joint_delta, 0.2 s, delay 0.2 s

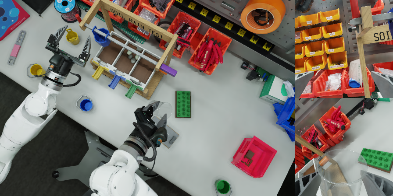R joints -11 -53 21 -111 120 -19 -89, 582 -100 206, 84 -9 -53, -42 -72 -55, 53. L joints 67 -56 -73 -91 -27 5 14, 691 290 212, 98 0 18, 2 -99 -16, 81. Camera 488 -102 921, 16 8 -98, 47 -88 0

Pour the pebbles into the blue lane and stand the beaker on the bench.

R711564156504488499496487
